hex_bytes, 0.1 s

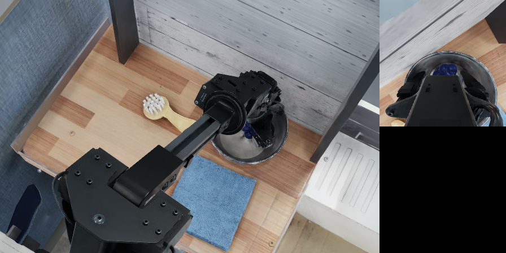R 89 743 310, 9 98 17, 45 11 -89, 52. Camera 770, 0 93 38, 100 0 0

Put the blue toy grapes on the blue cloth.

7FC80280E7EF8107F5C64
